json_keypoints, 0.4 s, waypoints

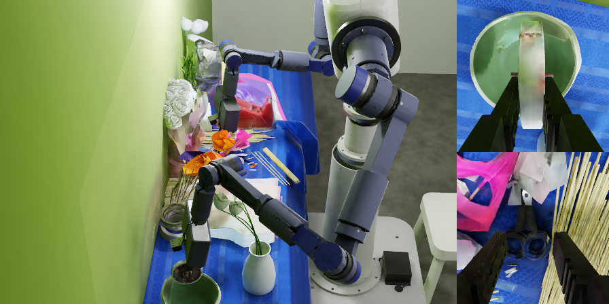R 379 -190 61, 12 4 -99, 30 -95 0, 29. L 411 496 168, 18 5 -98, 21 -98 -1, 12. Camera 221 1793 1552, 5 -78 -62, -100 -7 0
{"right": {"points": [364.4, -193.8, 180.1, 371.4, -166.0, 61.0, 386.4, -213.0, 61.1]}, "left": {"points": [389.1, 490.4, 285.8, 414.3, 480.3, 167.8, 407.6, 511.7, 168.0]}}

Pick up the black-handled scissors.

{"right": {"points": [369.4, -190.2, 153.0, 376.2, -161.0, 34.1, 391.7, -208.3, 33.8]}, "left": {"points": [389.0, 539.6, 245.5, 410.8, 492.1, 137.1, 407.4, 510.6, 130.1]}}
